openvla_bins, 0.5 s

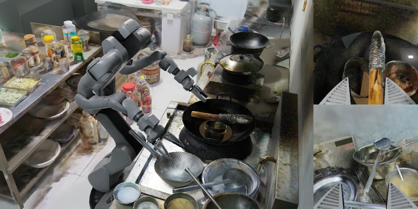R 93 231 1527, 72 65 -25, -67 54 -50, 83. L 309 -42 2021, 74 67 7, -29 40 -87, 64. Base. Camera 1310, 0 -83 -56

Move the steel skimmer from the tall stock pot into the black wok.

161 160 91 150 166 146 116 128 128 128 128 128 128 138 128 128 128
